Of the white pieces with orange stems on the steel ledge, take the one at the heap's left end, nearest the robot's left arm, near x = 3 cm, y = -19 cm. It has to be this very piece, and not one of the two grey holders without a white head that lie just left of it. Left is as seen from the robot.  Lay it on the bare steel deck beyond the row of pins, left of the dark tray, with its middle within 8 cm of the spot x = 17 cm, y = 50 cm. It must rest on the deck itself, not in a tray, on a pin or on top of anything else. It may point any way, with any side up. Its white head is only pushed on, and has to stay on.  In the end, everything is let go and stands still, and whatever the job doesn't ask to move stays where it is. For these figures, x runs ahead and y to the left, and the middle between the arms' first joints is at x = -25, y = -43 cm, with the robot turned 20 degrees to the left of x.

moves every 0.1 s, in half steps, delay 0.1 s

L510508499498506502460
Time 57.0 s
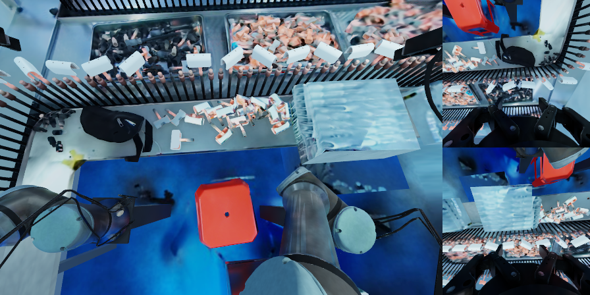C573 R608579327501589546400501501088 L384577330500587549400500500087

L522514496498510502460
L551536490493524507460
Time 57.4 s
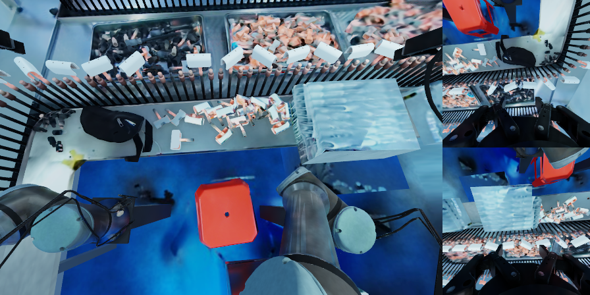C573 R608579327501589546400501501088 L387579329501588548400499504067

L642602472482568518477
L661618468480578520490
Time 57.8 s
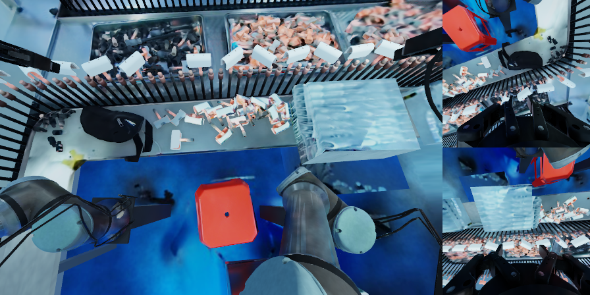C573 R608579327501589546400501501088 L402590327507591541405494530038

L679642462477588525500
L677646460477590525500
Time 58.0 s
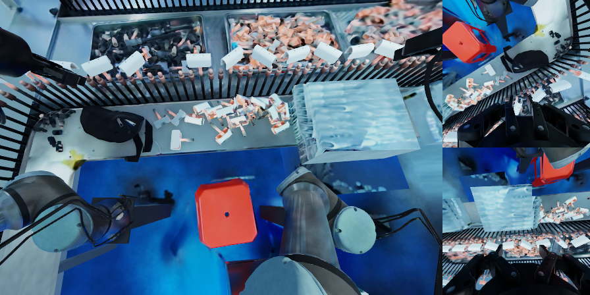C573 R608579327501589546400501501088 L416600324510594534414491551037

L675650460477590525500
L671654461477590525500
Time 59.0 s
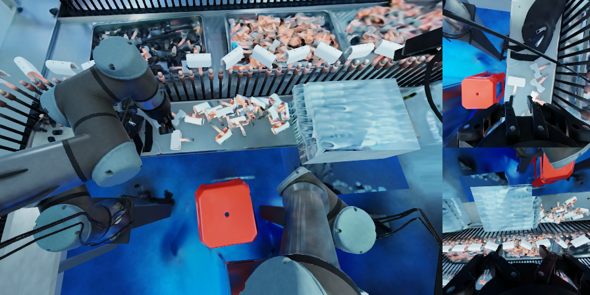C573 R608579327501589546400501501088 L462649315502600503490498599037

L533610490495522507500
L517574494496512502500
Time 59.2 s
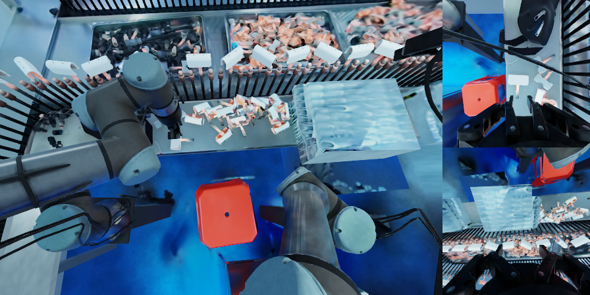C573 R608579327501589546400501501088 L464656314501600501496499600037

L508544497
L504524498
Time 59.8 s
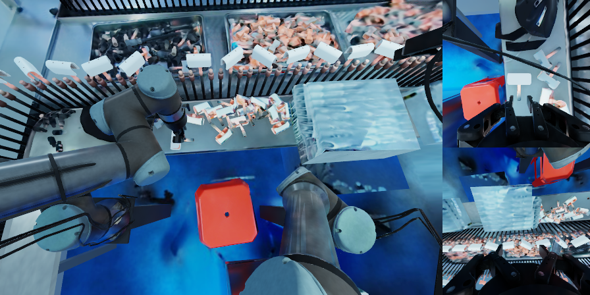C573 R608579327501589546400501501088 L466663313500600500500500600037

hold
L504514500
L506526501
L508560501
L508588501
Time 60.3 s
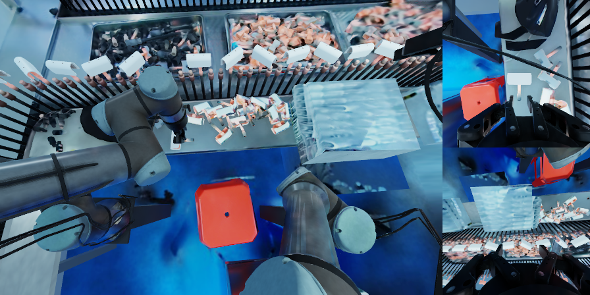C573 R608579327501589546400501501088 L466665314500600500500500600037

L506598501
L504598500
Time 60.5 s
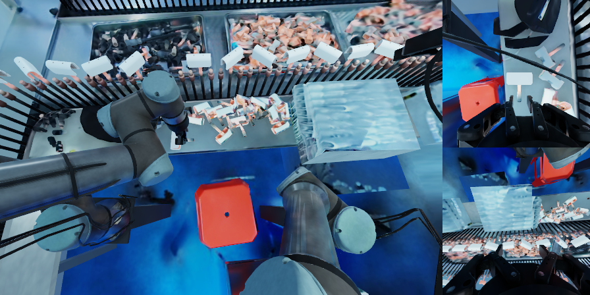C573 R608579327501589546400501501088 L467670314500600500500500600037

L502582500
L500566500
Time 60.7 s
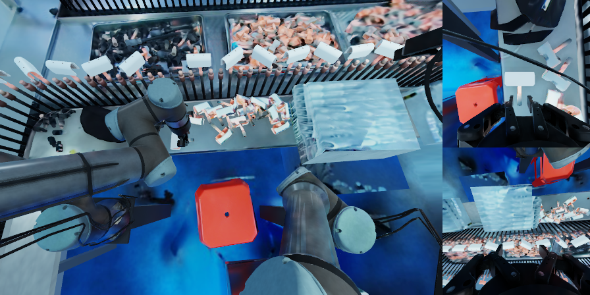C573 R608579327501589546400501501088 L467676314500600500500500600037

L500546500500500500463
L500530500500500500463
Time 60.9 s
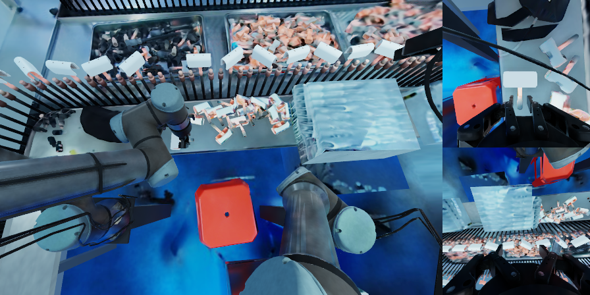C573 R608579327501589546400501501088 L467680314500600500500500600037

L500518500500500500463
L500510500
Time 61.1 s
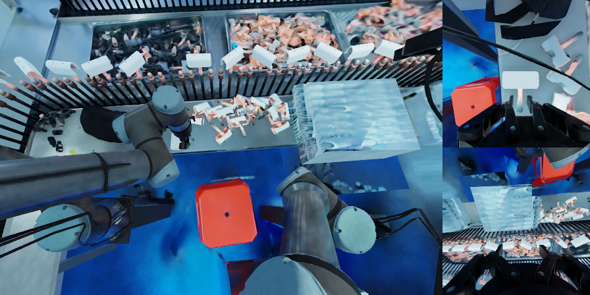C573 R608579327501589546400501501088 L467682314500600500500500600024

L500506500500500500476
L498502500500500500486
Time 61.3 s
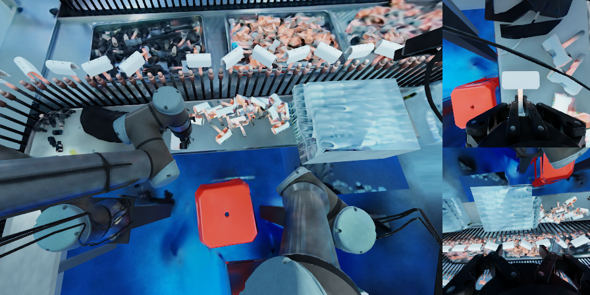C573 R608579327501589546400501501088 L467682314500600500500500600014

L498502500500500500486
L498500500500500500486
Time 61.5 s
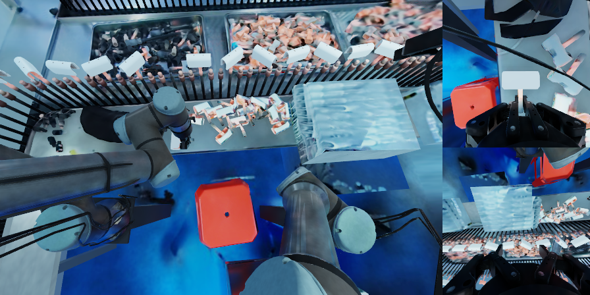C573 R608579327501589546400501501088 L467682314500600500500500600014

L498486500
L498470500
L498438498
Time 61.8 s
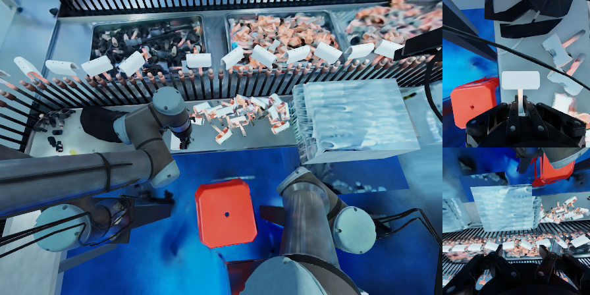C573 R608579327501589546400501501088 L467682313500600500500500600014

L502408500
L502406502
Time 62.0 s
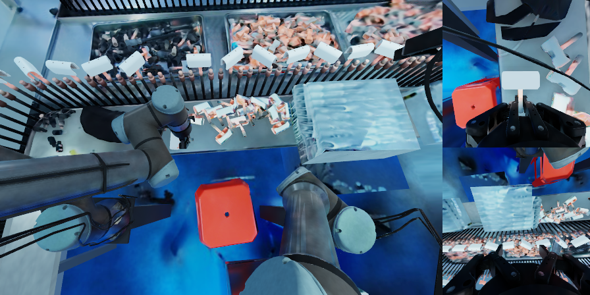C573 R608579327501589546400501501088 L467679313500600500500500600014

L502410502
L500434500
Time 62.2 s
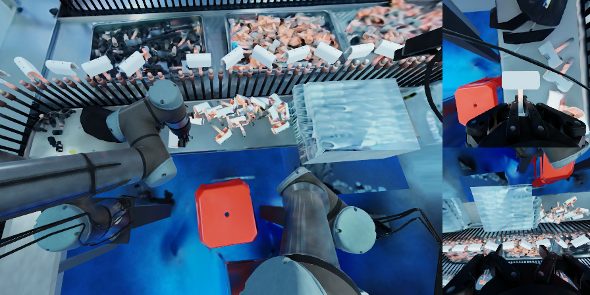C573 R608579327501589546400501501088 L467672314500600500500500600014

L500456500
L500474500
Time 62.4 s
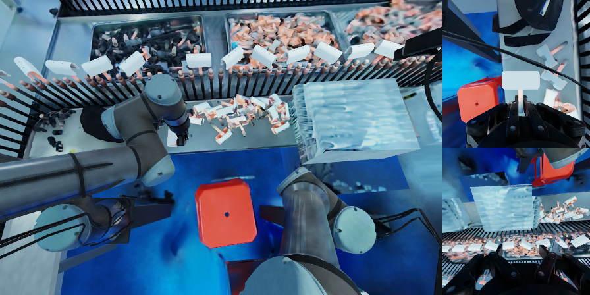C573 R608579327501589546400501501088 L467669314500600500500500600014

L500486500
L502492502
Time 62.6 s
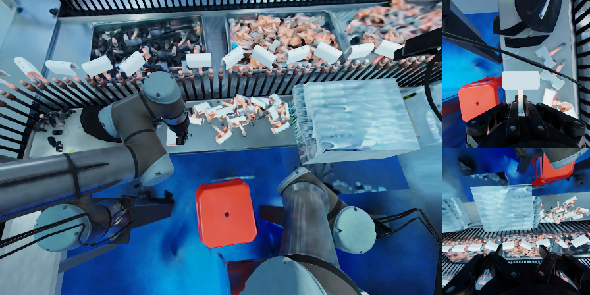C573 R608579327501589546400501501088 L467668313500600500500500600014

L502494502
hold
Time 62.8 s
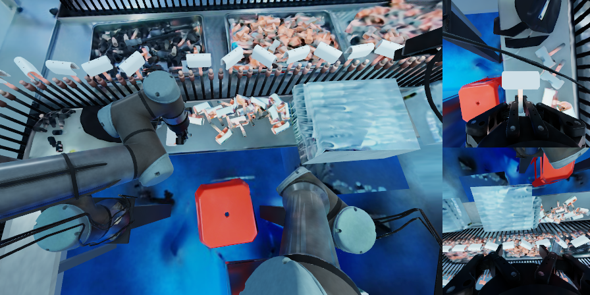C573 R608579327501589546400501501088 L467667313500600500500500600014

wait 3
L500486500
L500472498
L496434498
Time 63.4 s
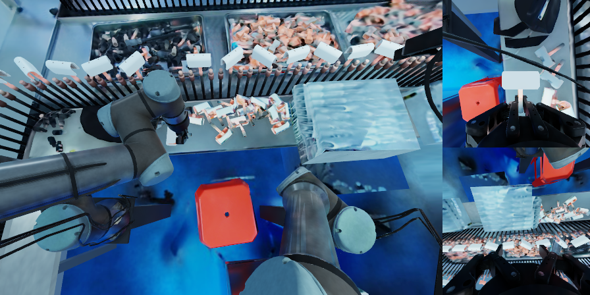C573 R608579327501589546400501501088 L467666314500600500500500600014

L492400499
L479356506
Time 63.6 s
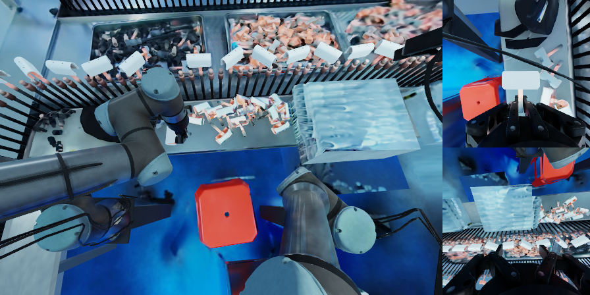C573 R608579327501589546400501501088 L467663314500600500500500600014

L465322514
L441304529
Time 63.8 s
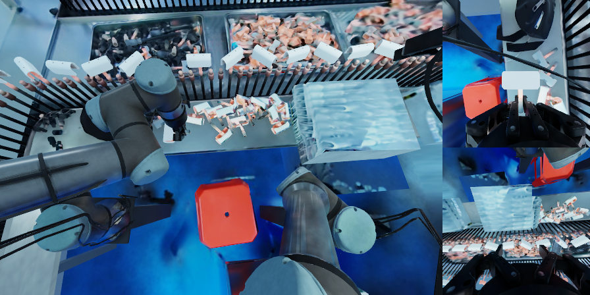C573 R608579327501589546400501501088 L466653314500600500500500600014

L420294541
L396302558
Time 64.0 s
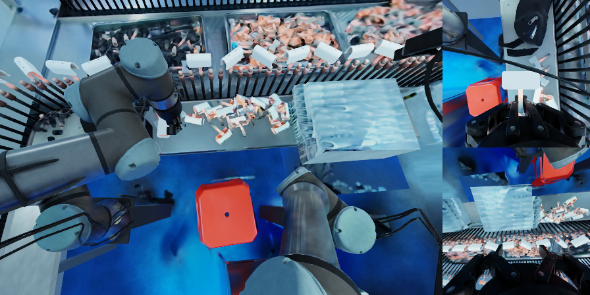C573 R608579327501589546400501501088 L463644315500600500500500600014

L377310572
L359328586
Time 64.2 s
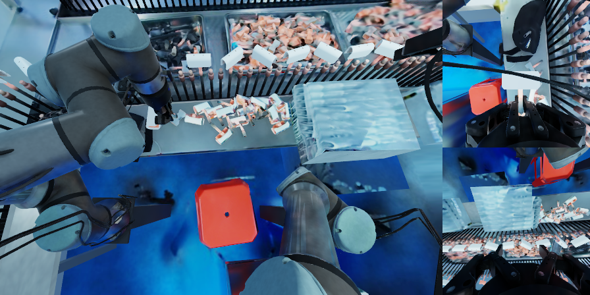C573 R608579327501589546400501501088 L458632319500600500500500600014

L346344596
L331366608
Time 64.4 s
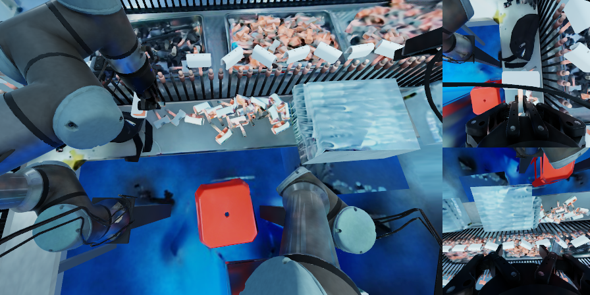C573 R608579327501589546400501501088 L450621324500600500500500600014

L322384615
L315408622
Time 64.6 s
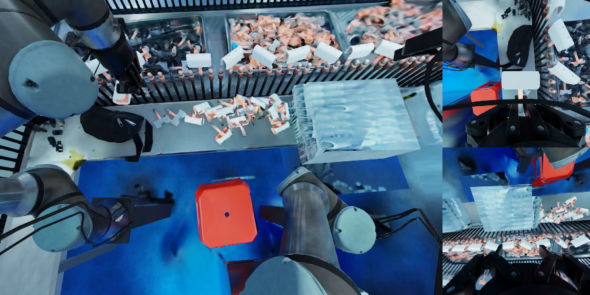C573 R608579327501589546400501501088 L440612330500600500500500600014

L309424626
L305444631
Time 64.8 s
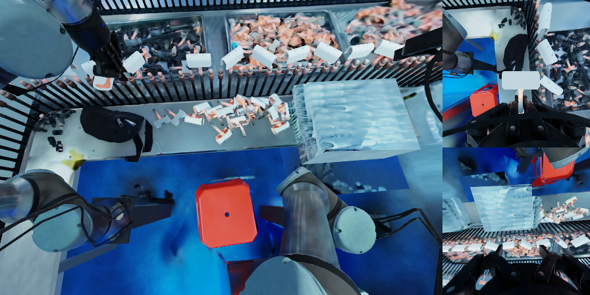C573 R608579327501589546400501501088 L430606337500600500500500600014

L302458635
L300478637
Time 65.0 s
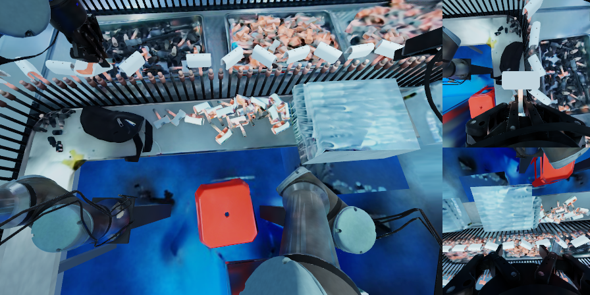C573 R608579327501589546400501501088 L418602345500600500500500600014

L298492638
L298508638
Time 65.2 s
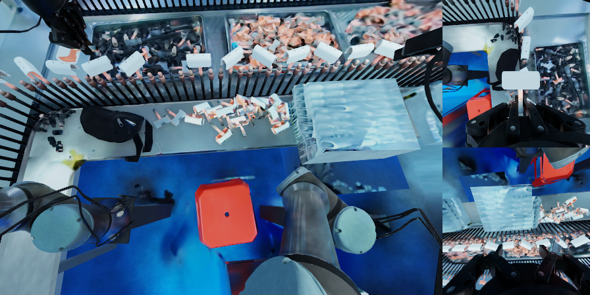C573 R608579327501589546400501501088 L407600353500600500500500600014

L298522638
L300538637
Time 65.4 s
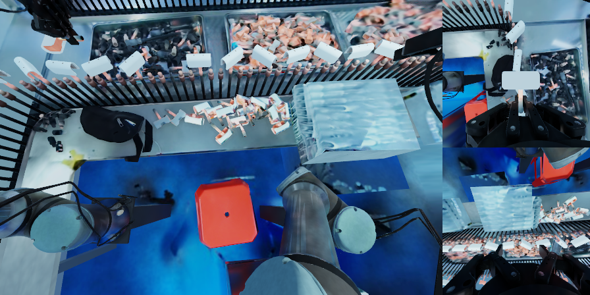C573 R608579327501589546400501501088 L395600362500600500500500600014

L300550637
L304566637
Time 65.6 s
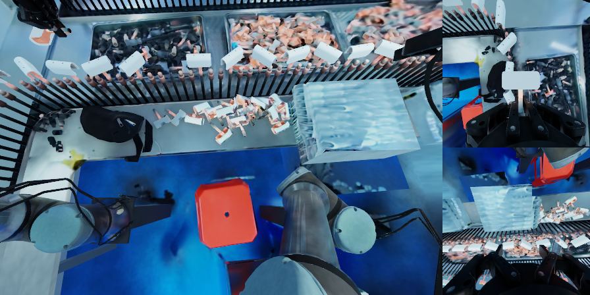C573 R608579327501589546400501501088 L383602370500600500500500600014

L308580634
L313598630
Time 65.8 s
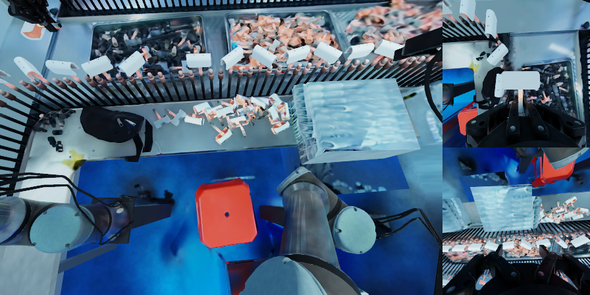C573 R608579327501589546400501501088 L372605378500600500500500600014

L319612627
L326628620
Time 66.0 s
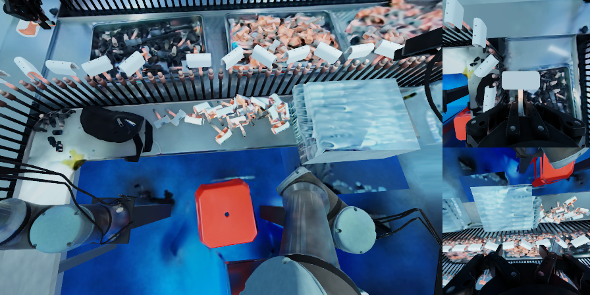C573 R608579327501589546400501501088 L360610386500600500500500600014

L334642615
L345660606
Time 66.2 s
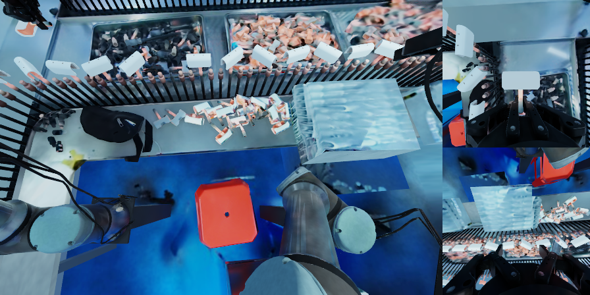C573 R608579327501589546400501501088 L348619396500600500500500600014

L354674599
L371690589
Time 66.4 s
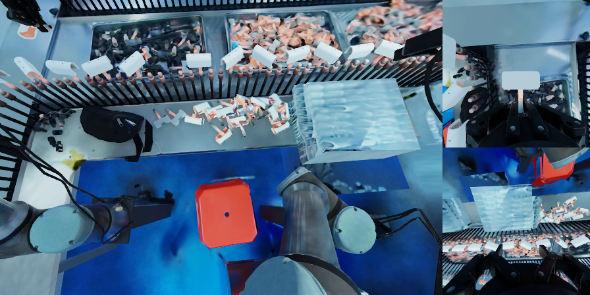C573 R608579327501589546400501501088 L341626401500600500500500600014

L384702580
L403714567
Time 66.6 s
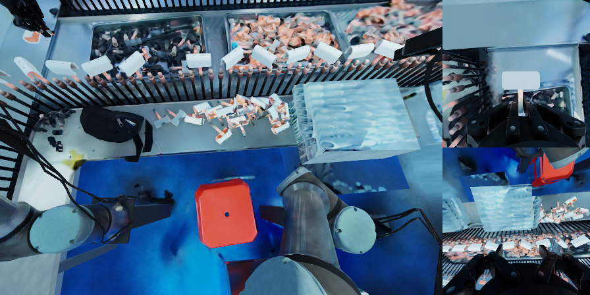C573 R608579327501589546400501501088 L333637406500600500500500600014

L416724556
L436716541
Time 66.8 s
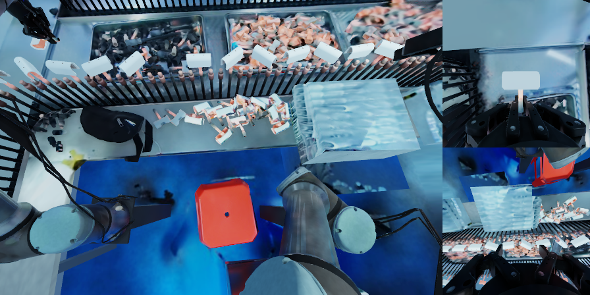C573 R608579327501589546400501501088 L327649411500600500500500600014

L451706530
L468670520
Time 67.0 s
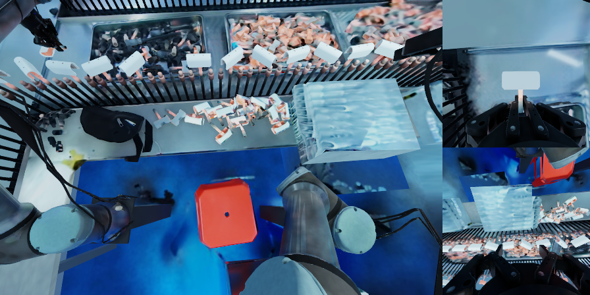C573 R608579327501589546400501501088 L322665414500600500500500600014

L481640508
L488606503
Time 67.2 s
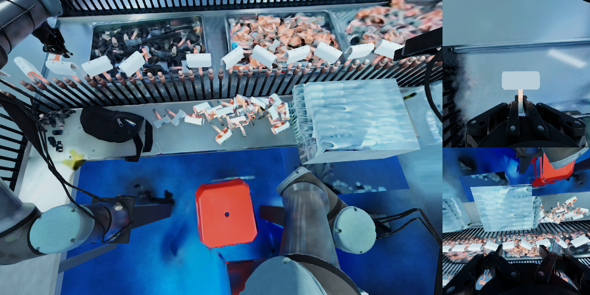C573 R608579327501589546400501501088 L320673415500600500500500600014

L494580501
L496554498
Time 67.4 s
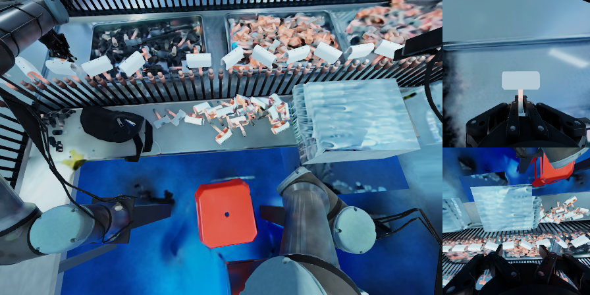C573 R608579327501589546400501501088 L320679416500600500500500600014

L498536498
L498522496
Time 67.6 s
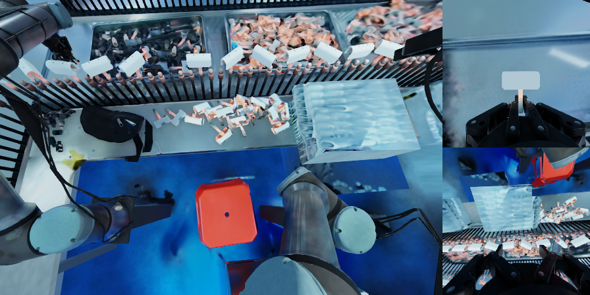C573 R608579327501589546400501501088 L320683416500600500500500600014

L498514496
L498510496
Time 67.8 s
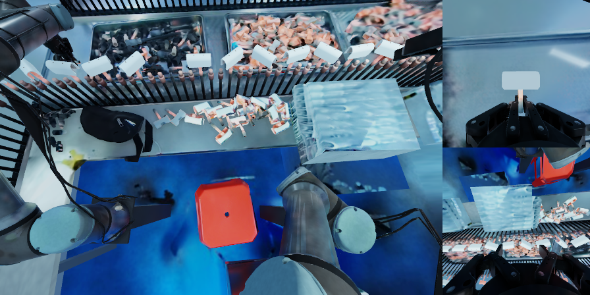C573 R608579327501589546400501501088 L320684416500600500500500600014

L498506498
L498504498
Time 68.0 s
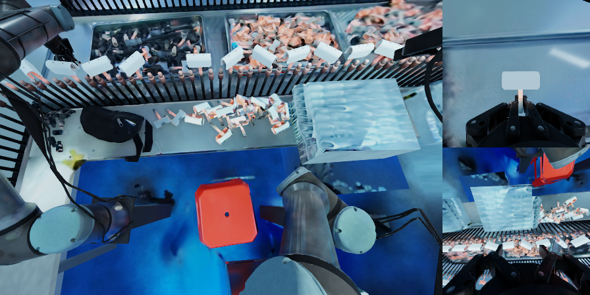C573 R608579327501589546400501501088 L319685416500600500500500600014

hold
hold
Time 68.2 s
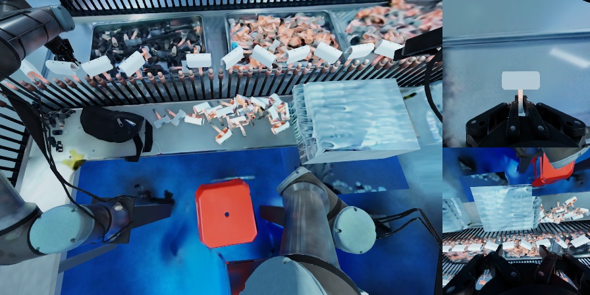C573 R608579327501589546400501501088 L319685416500600500500500600014

hold
hold
L500496500500500500540
